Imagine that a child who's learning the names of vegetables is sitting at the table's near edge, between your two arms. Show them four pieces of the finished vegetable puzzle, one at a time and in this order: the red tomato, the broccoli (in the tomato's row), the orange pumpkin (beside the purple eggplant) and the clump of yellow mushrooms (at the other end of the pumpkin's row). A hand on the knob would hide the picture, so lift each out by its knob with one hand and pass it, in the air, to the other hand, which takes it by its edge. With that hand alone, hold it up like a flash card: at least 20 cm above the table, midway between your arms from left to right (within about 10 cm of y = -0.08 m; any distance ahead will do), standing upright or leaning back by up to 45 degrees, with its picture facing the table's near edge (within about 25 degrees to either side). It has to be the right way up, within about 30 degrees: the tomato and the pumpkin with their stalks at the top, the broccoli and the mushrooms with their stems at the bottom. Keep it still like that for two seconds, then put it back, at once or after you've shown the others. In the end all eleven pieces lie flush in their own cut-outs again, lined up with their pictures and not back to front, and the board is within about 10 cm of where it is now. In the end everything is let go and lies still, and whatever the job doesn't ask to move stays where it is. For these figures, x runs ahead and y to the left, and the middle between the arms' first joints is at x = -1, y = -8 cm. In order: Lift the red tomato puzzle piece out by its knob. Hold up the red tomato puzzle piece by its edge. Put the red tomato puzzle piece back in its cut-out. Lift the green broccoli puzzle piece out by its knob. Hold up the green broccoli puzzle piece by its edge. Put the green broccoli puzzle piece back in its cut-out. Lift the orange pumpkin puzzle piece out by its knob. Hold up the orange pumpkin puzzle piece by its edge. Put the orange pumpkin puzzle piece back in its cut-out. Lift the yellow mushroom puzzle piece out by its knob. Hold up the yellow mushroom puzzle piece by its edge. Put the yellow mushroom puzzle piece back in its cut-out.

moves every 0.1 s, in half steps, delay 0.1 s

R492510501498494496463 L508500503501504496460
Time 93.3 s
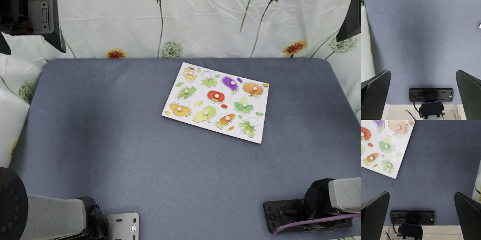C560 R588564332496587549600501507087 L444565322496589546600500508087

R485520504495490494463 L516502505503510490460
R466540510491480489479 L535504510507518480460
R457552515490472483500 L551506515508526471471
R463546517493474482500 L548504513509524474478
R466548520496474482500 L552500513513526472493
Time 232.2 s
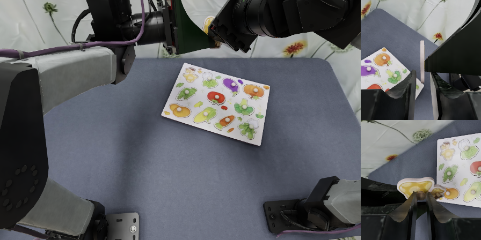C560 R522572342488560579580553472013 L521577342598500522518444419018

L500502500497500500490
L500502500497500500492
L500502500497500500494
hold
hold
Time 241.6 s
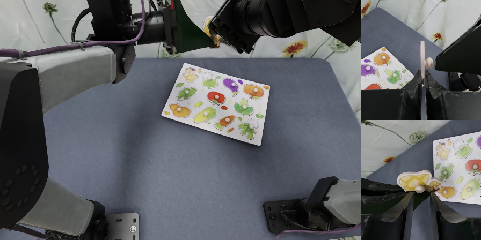C560 R523571340493560579580551469022 L521577342598500522518443420003

R494512515
R495508514
R495508511
R496508512
R497510510
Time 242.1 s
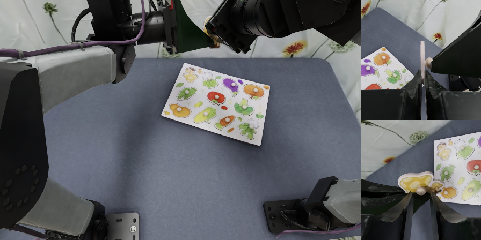C560 R522571341493560580580551469022 L521577342598500522518443420003

R497510510
R499510509
R499510509
R500512507
R499510504
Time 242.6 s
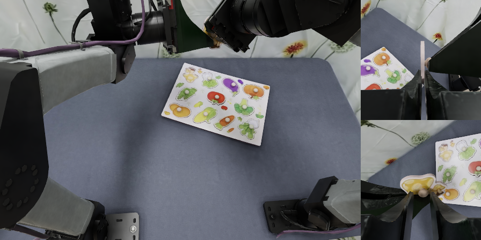C560 R522571342493559580580552469022 L521577342598500522518443420003

R497506500
R497504498
R498504499
hold
hold
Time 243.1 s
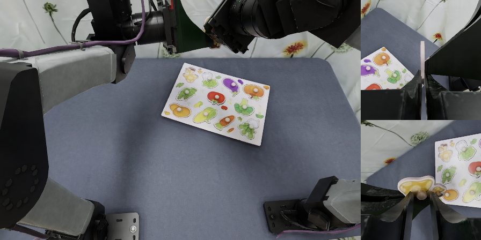C560 R522572342492560580580552470022 L521577342598500522518443420003

hold
R501500498500500500478
R501500498500500500478
R500498497502500501488
R498498499502500501489
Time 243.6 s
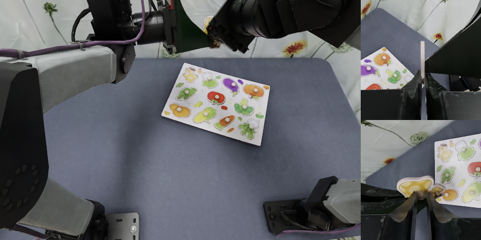C560 R522573342492560580580551470013 L521577342597500522519443420003

R498498499502500501489
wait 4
L500500497500500500516
L500500497500500500516
L500498497500500500512
L501498496
L501498496
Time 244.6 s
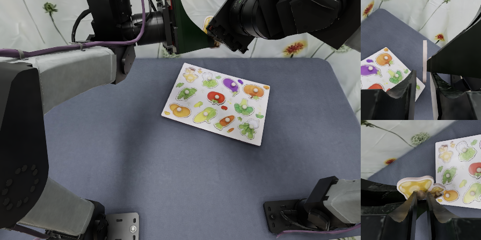C560 R522573343492559580580552470013 L521577342597501524520444420018

L501498496
L492498494
L481498491
L464498489
L451498486
R502504501498496493490 L434490496503492500500
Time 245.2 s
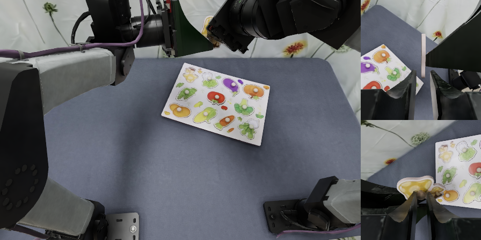C560 R522573343492559580580552470013 L520579341598501522518442420018

R500508503495492489490 L429486503506488499500
R498516506493484480490 L420486511506482499500
R494524508490476473490 L412490515504478501500
R493526512491474471490 L417490516504480501500
R496528512490472470490 L415490518504480501500
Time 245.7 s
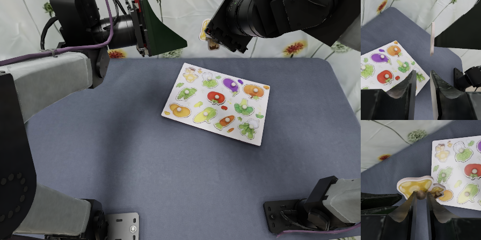C560 R521575343491561578586545474013 L505578343595501532527443422018

R495526514491470469490 L414494516503480502500
R495524514491472471490 L415498515502480501500
R495530516489468467490 L413498514503476502500
R495534516489464465490 L413498514503474502500
R497526515491470471490 L437498509503482502500
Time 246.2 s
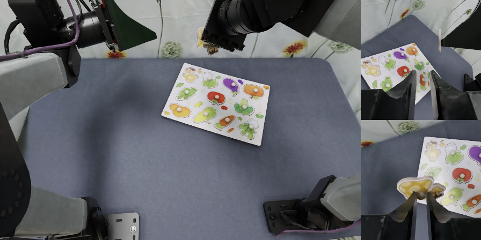C560 R520581345490567574595528487013 L489578348589501545538444427018

R496528512490466470490 L454496506503486502500
R497530515489462467490 L466498502500490503500
R493536520489458465490 L472498502500492503500
R493544520487454463490 L478498499500492503500
R494546518485452462490 L487496498
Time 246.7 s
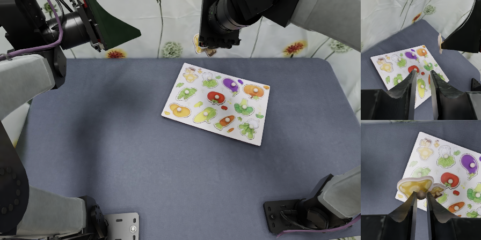C560 R519587348488573568599510507013 L481578349586501552544444429018

R496542519487450463490 L490494497
R496540519487450463490 L490494497
R494542518489448465490 L488494499
R494542518488448466490 L490496500
R495544516488446466490 L492498501
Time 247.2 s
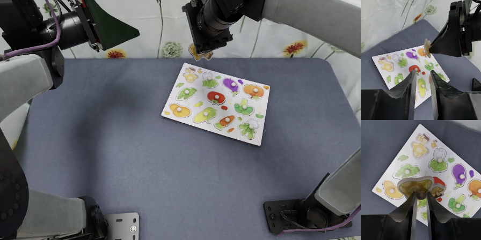C560 R518595352487580559593490534013 L481578349585502553545445429018

R496544519486446468490 L496500502
R496544519486446468490
R496546519487444471490
R495548516487444471490
R497548515486442472490
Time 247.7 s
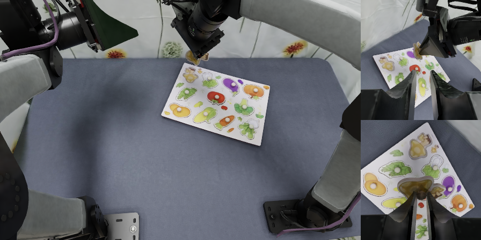C560 R517603355485585550575477562013 L480578349585502553545445430018

R495546516487442473490
R497548518486442475490
R497548518486442475490
R495550516488442476490
R497550515486440478490
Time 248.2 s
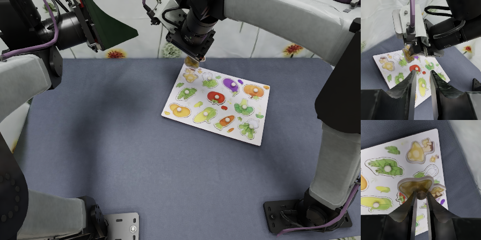C560 R517610360483590541547471583013 L480578349585502553545445430018

R496550512485440479490
R497550515485440479490
R497552515486440482490
R497554510486438482490
R497554510485438484490
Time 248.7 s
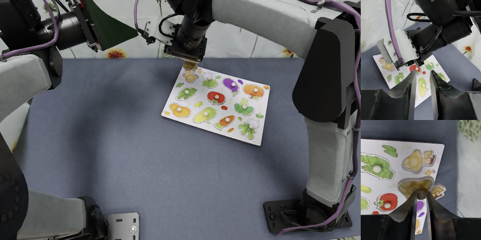C560 R515617364482593531513471595013 L480578349585502553545445430018

R497554510485438484490
R496554512483438485490
R497554508485438487490
R501544498484454491490
R505542494486462492490
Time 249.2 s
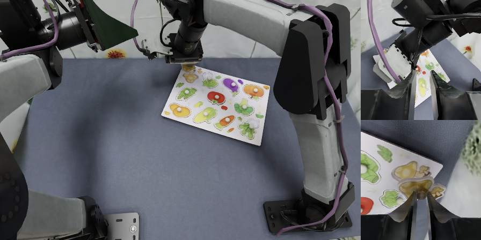C560 R514625369481596522478474594013 L480578349585502553545445430018

R505538494485468494490
R504538495486470495490
R505538494486478495490
R508538489485484497490
R509538487487490498490
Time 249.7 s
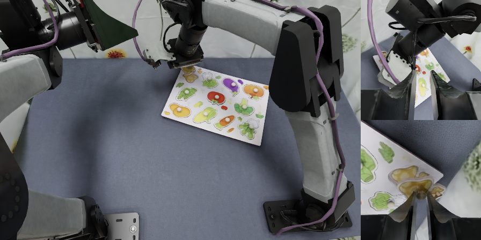C560 R514628370480596517462476589013 L480578349585502553545445430018

R509542487487492498490
R511542485485494497490
R511542485485496497490
R511542485487496498490
R511542485487498498490
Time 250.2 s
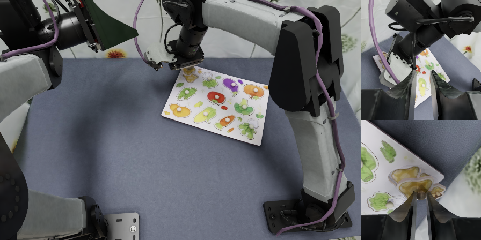C560 R514629370480597516459477588013 L480578349585502553545445430018

R511540485487498498490
R507534488488498499490
R505532489488498499490
R507532488488498499490
R505530489488498499490
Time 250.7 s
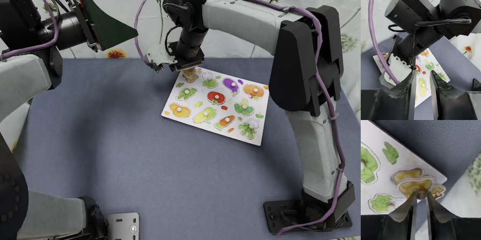C560 R515630370480597515458478588013 L480578349585502553545445430018

R505524489491498499490
R504514491494500498490
R502504494
hold
hold
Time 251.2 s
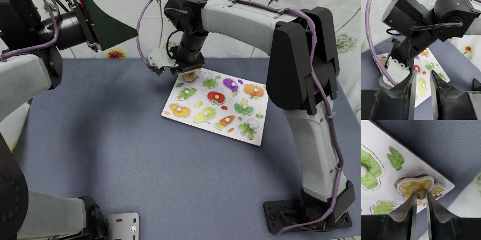C560 R515634369480597511458482589013 L480578349585502553545445430018

R501502498
R501506498
R503510500
R501512498497502498490
R501512498
R500510500
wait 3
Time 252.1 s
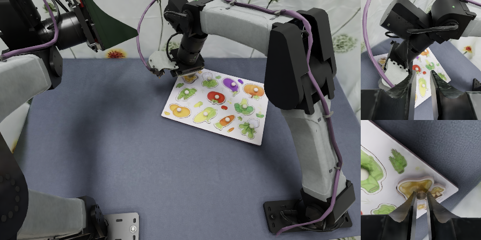C560 R516636368481598509457483589013 L480578349585502553545445430018

hold
hold
hold
hold
hold
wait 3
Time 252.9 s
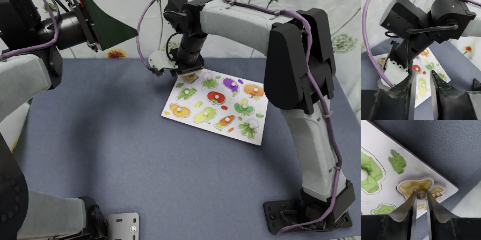C560 R515636368481598509458483589013 L480578349585502553545445430018

hold
R503500502
R505500504
R508500503
R512500504498500499490
R515502503
R519502501
R516502499
R511502498
R510502497
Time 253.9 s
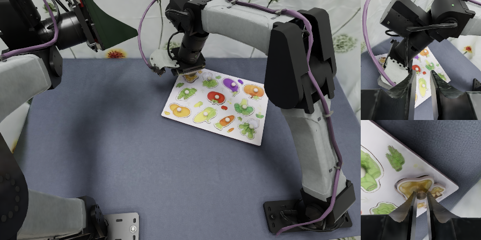C560 R516636369481598510459483590013 L480578349585502553545445430018

R510502497
R510502497
R510502497
R510502497
R510502497
R507500498
R504498498
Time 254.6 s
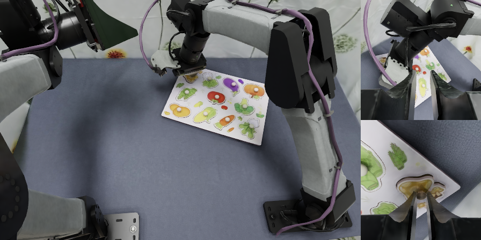C560 R517636369481598509458484590013 L480578349585502553545445430018

R504498498
R504498498
R504498498
R504498498
R504498498
R504498498
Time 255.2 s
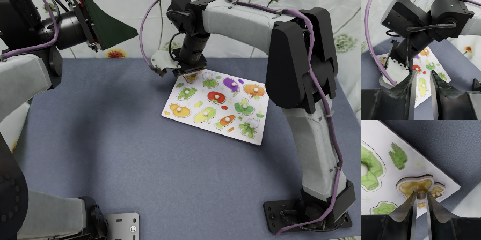C560 R517637369481598509458484589013 L480578349585502553545445430018

R504498498
R504498498
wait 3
R501498498498502499520
R501498498498502499520
R500498500498500499516
R494496501
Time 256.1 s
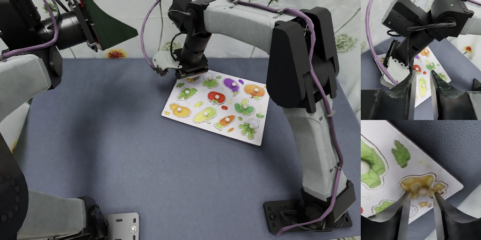C560 R519637368482598508458485590031 L480578349585502553545445430018

R490496503
R489496505
R489496505
R489498505
R487498508
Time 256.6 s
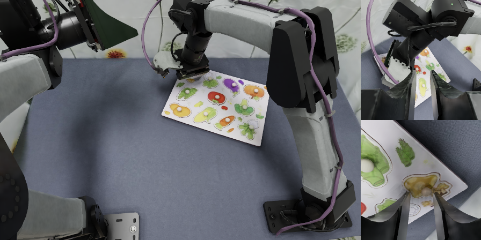C560 R519636368483598506458487590031 L480578349585502553545445430018

R489498509
R491500509
R494504505
R494504505
R496506505
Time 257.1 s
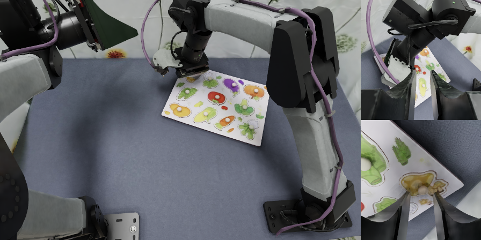C560 R519635368482598507458486590031 L480578349585502553545445430018

R496506502
R496504502
R496502502
hold
hold
hold
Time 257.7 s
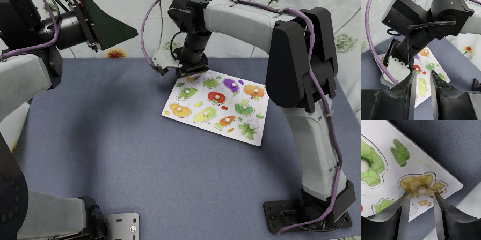C560 R519636369482598507458486590031 L480578349585502553545445430018

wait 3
R500494500502500501500
R499484502
R499476502505500504500
R498468503506500505500
R498460503506500505500
R499452502505500504500
R503432492503500502520
R507410488503500502520
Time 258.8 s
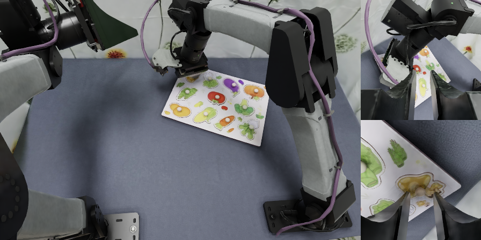C560 R518635369482598509459484590035 L480578349585502553545445430018

R519390467500500500512
R531374451497500498500
R527386456
R518408469
R512438477
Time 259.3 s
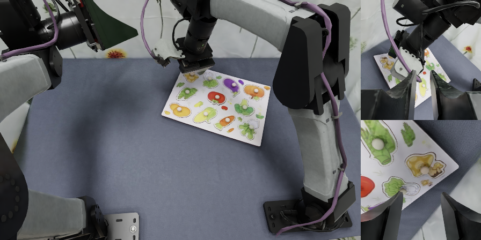C560 R520624366482598507459486590051 L480578349585502553545445430018

R510456483
R509458484
R504458491
R501464496506500502500
R500478500
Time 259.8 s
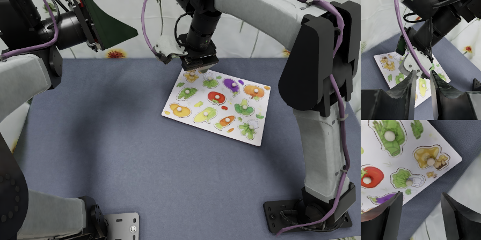C560 R521619364483598507459487590051 L480578349585502553545445430018

R502496501
R503508502
R503510502
R502510501
R502508501
R502508501
R502508501
R502508501
R500508500
R500508500
R500508500
R500508500
R500508500
R500508500
R500508500
R499506502
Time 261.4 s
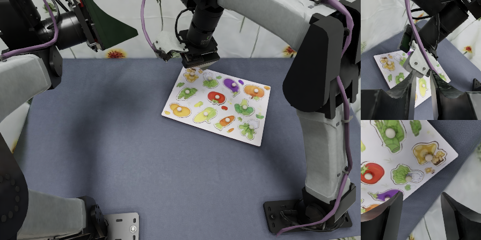C560 R521617363482598508459485590051 L480578349585502553545445430018

R499504502
hold
hold
hold
